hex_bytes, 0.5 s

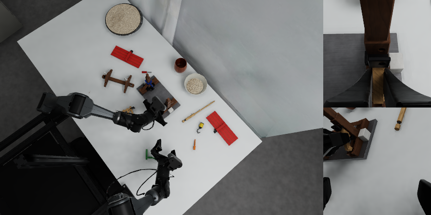R 23 1033 70, 11 51 85, 66 61 -45, 99. L 5 1063 273, 53 71 45, 64 1 -77, 11. Camera 1132, 0 97 26, 100 0 0

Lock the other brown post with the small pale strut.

8008008008008008000017F380C81381880D7F7FFF
